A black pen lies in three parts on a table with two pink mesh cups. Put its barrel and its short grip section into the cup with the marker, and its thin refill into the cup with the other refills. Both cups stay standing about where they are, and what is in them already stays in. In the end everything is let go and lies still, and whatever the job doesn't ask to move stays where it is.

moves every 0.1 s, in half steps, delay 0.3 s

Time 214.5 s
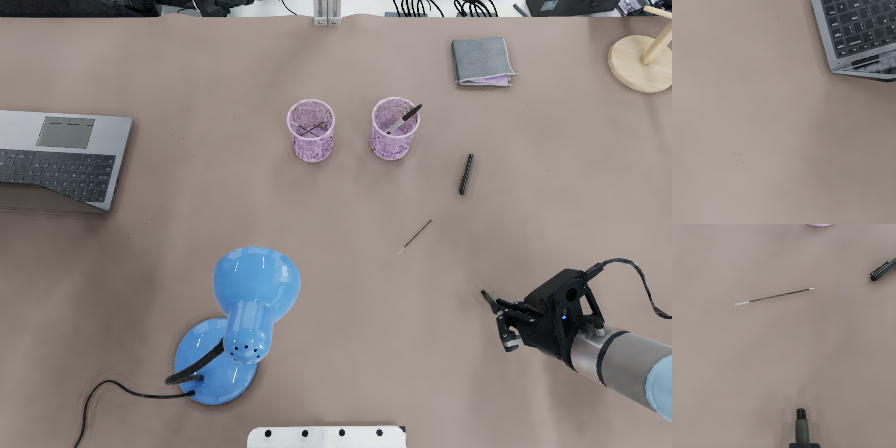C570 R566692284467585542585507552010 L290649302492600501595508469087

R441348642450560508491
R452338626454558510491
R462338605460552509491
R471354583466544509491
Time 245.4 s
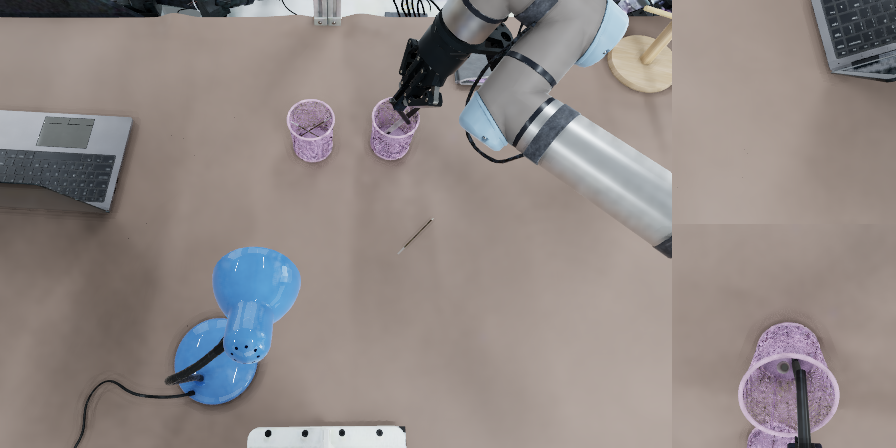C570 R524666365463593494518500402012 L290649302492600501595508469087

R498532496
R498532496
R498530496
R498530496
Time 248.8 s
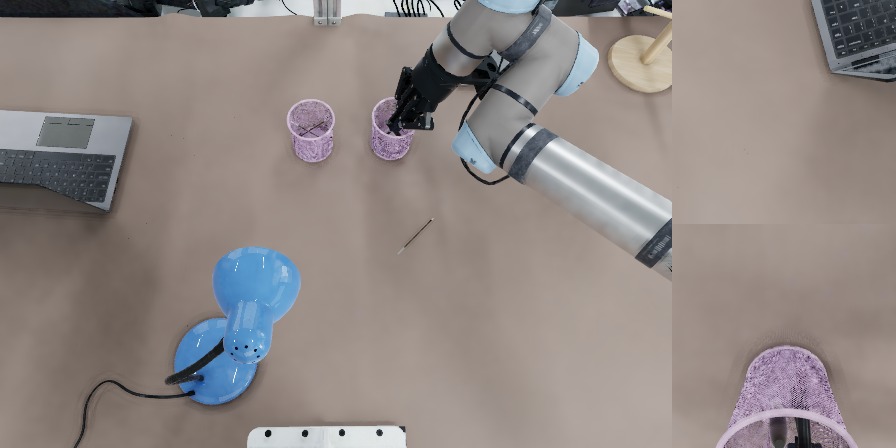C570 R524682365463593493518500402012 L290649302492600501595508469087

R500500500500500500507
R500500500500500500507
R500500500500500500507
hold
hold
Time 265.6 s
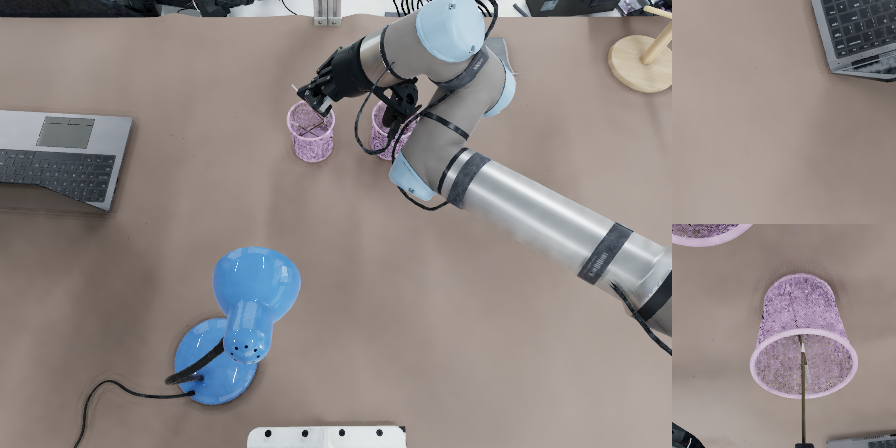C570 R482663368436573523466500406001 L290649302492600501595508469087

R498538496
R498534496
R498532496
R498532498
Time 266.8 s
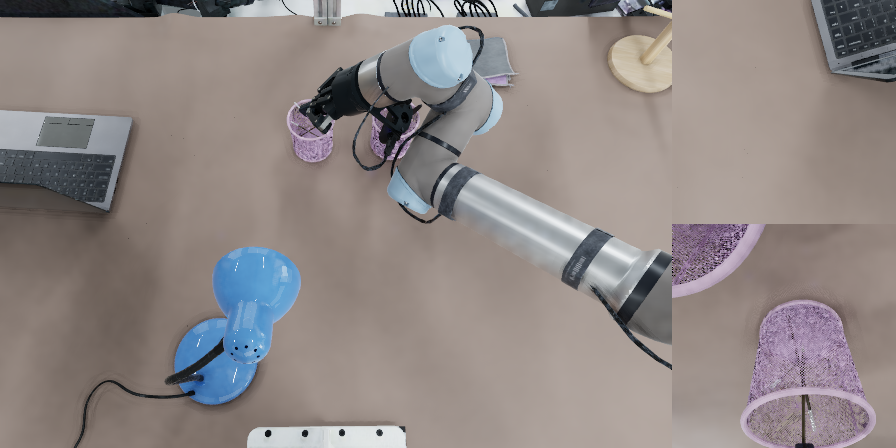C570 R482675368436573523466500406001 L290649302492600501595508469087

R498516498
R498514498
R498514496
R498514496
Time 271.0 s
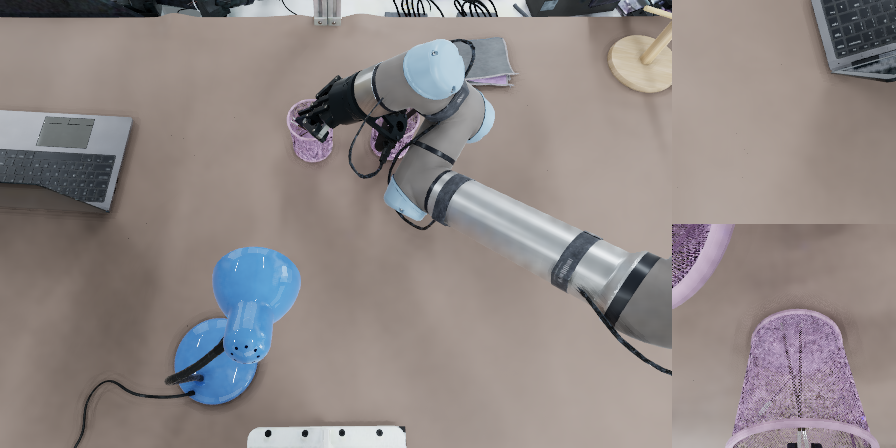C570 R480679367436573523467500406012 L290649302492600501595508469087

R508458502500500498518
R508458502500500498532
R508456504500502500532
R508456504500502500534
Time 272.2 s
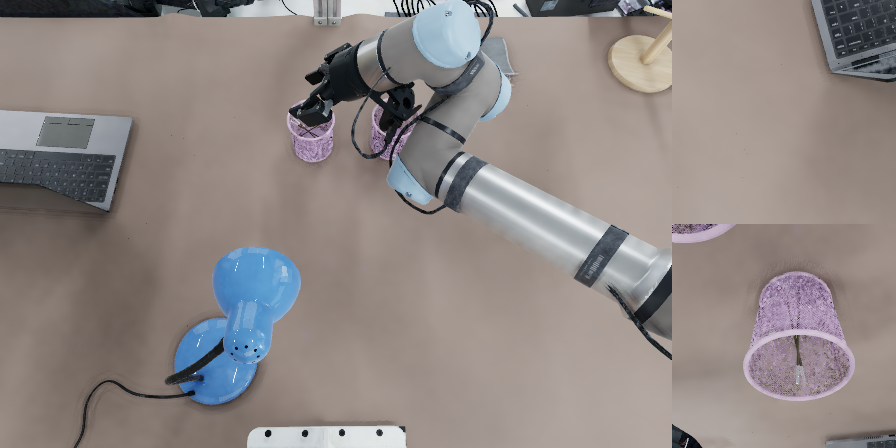C570 R481663367436573523466500406072 L290649302492600501595508469087

R506496504
R508500504
R508502502
R508502502
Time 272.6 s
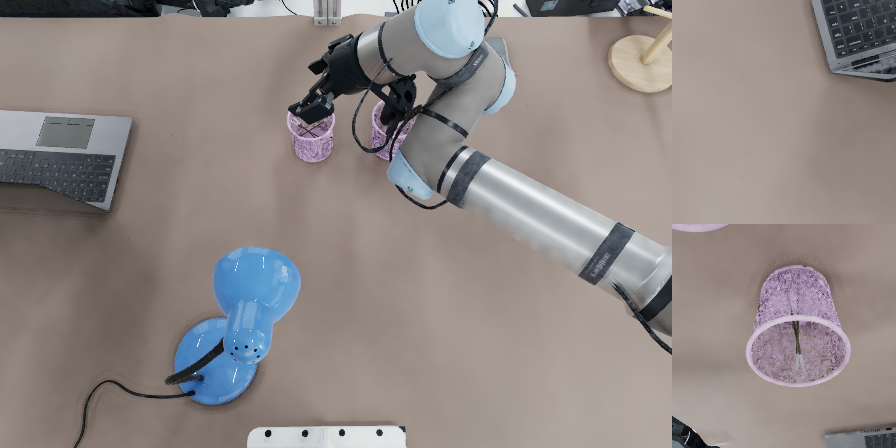C570 R481660367436573523467500406088 L290649302492600501595508469087

R506502502
hold
hold
hold
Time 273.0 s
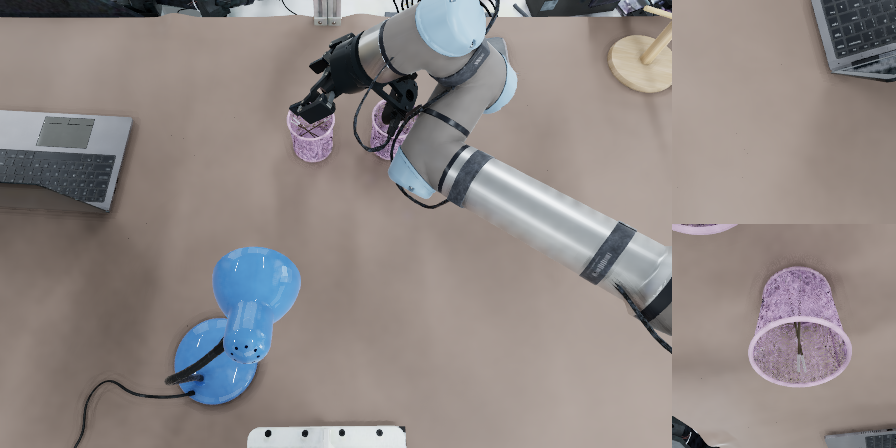C570 R481660367436573523467501406088 L290649302492600501595508469087

hold
hold
hold
hold
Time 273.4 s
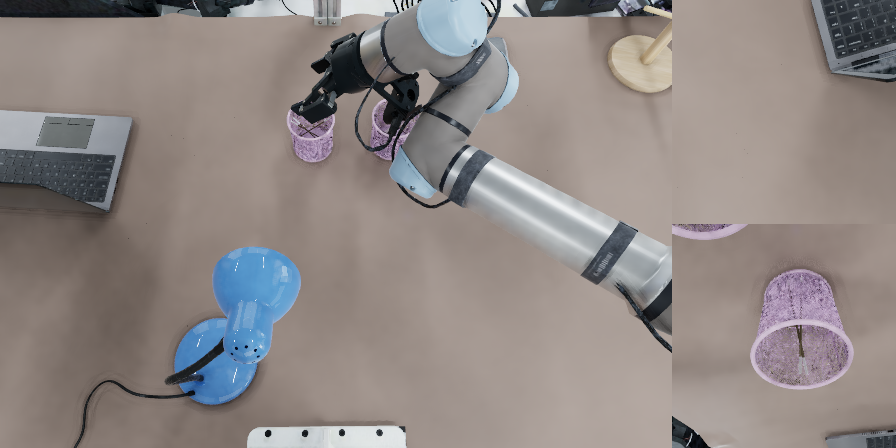C570 R482660368436573523466501406088 L290649302492600501595508469087

hold
hold
hold
hold
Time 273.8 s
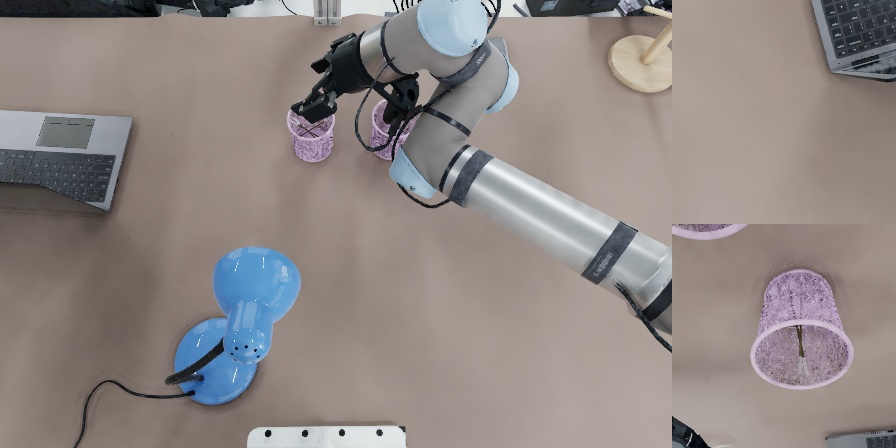C570 R482660368436574523466501406088 L290649302492600501595508469087

hold
hold
hold
hold
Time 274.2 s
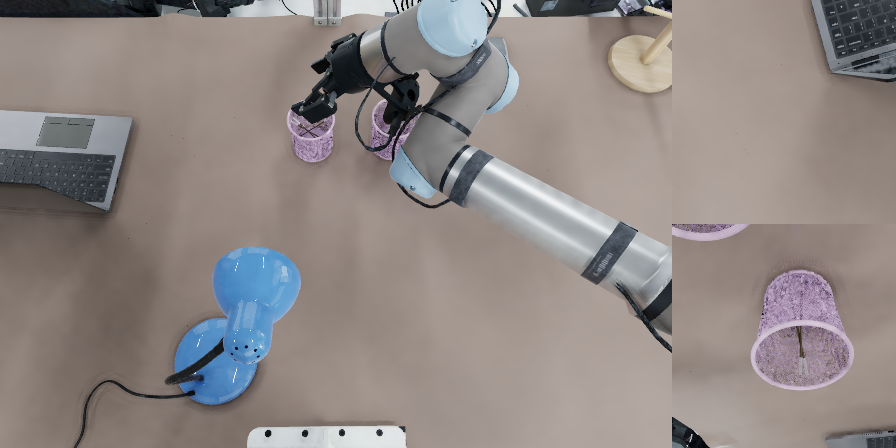C570 R482660368436574523466501406088 L290649302492600501595508469087

done
